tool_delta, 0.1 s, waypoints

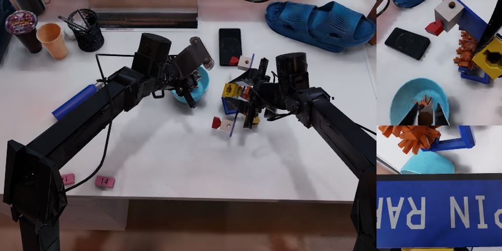R 88 715 463, -69 57 45, -28 36 -89, 34. L 1 684 495, 58 63 51, 47 25 -85, 12. Camera 843, -2 89 46, 100 3 0

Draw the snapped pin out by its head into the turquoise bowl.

R500499500501501500489 L483480516500502502491
